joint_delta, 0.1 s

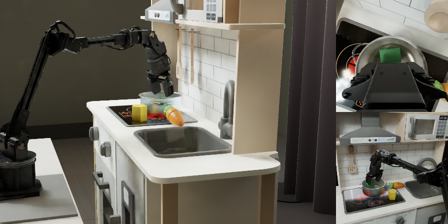R joints 20 24 -26 0 74 1, 417 149 69, 30 12 -95, 31 -95 -2, 46. Camera -89 -1240 305, 35 92 -20, 94 -35 0

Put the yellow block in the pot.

R484382632477515617505
